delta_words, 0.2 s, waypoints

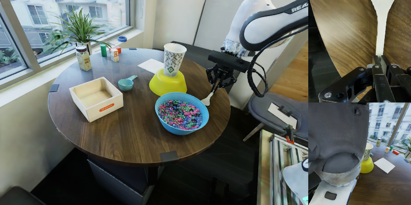R 307 382 535, -7 99 -10, -81 0 58, 9. Camera 396, 6 67 74, 100 -10 0

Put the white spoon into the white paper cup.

R down 7 near 2 tipaway 0 close 8
